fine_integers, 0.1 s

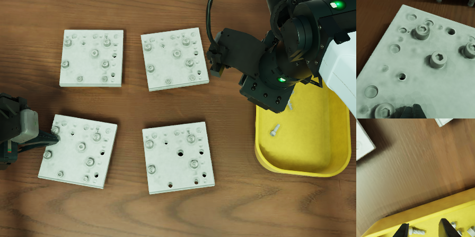R 379 -124 142, 8 16 -98, 90 -43 1, 19. L 310 216 48, 9 -80 -60, -98 -17 7, 0. Camera 142 4 712, 30 -2 -95, 0 -100 2
37850,-12447,14184,-25711,-16309,-2382,1884,31014,21648,4829,18282,-14922,8507,0

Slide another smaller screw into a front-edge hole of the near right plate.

39089,-16637,12445,-25152,-18092,-787,1858,30398,21835,3669,18464,-15132,7847,0
